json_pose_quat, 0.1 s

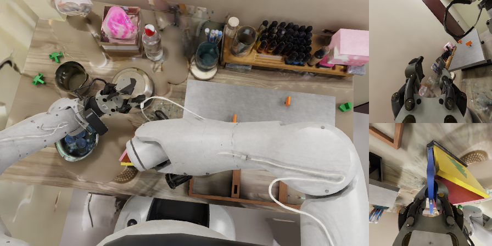R 274 114 110, 7 6 -100, -63 78 0, 9. L 401 187 231, 36 -85 37, -49 -52 -70, 34. Camera 223 24 913, 17 3 -99, 18 -98 0
{"right": {"position": [0.274, 0.114, 0.110], "rotation": [0.044, -0.332, 0.942, 0.016], "gripper": 0.009}, "left": {"position": [0.401, 0.187, 0.231], "rotation": [0.128, 0.297, -0.474, 0.819], "gripper": 0.034}}

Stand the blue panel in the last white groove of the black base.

{"right": {"position": [0.272, 0.112, 0.110], "rotation": [0.036, -0.329, 0.944, 0.015], "gripper": 0.000}, "left": {"position": [0.400, 0.187, 0.231], "gripper": 0.035}}
